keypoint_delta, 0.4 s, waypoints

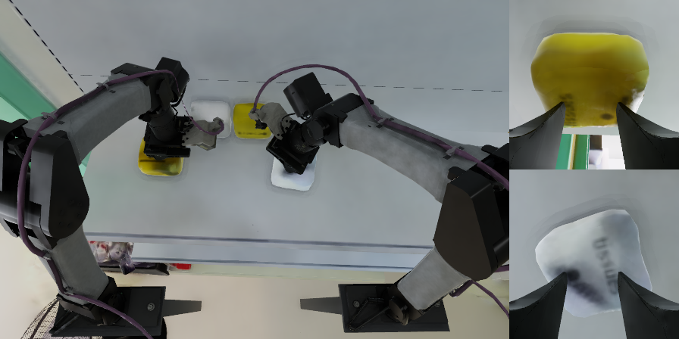R 102 633 319, -35 92 19, 48 0 88, 49. L -225 637 353, -1 100 3, -2 3 -100, 50. Camera 707, 1 91 42, 100 -1 0

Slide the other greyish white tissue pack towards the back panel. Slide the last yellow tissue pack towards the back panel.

R514496554507504482499504496 L505465520501497494494503485
